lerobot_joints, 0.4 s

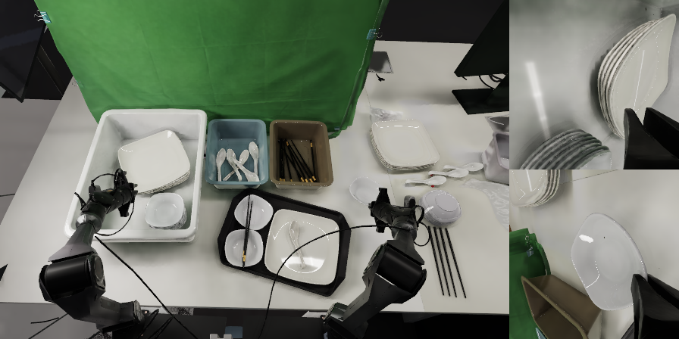R joints -35 99 -54 52 27 20, 376 -459 85, 61 1 -79, -79 0 -61, 4. L joints 19 89 -49 -49 20 -33, 392 362 117, 68 -4 -73, 73 3 68, 15. Camera -115 -37 1039, 55 -1 -84, 3 -100 3
{"right_j1.pos": -34.8, "right_j2.pos": 98.7, "right_j3.pos": -54.3, "right_j4.pos": 52.1, "right_j5.pos": 27.0, "right_j6.pos": 19.7, "right_grip.pos": 4, "left_j1.pos": 18.7, "left_j2.pos": 88.5, "left_j3.pos": -48.6, "left_j4.pos": -49.2, "left_j5.pos": 20.2, "left_j6.pos": -33.0, "left_grip.pos": 15}

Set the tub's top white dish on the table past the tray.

{"right_j1.pos": -34.6, "right_j2.pos": 99.1, "right_j3.pos": -54.0, "right_j4.pos": 52.7, "right_j5.pos": 27.0, "right_j6.pos": 19.6, "right_grip.pos": 0, "left_j1.pos": 18.7, "left_j2.pos": 88.6, "left_j3.pos": -48.6, "left_j4.pos": -49.3, "left_j5.pos": 20.1, "left_j6.pos": -32.9, "left_grip.pos": 14}
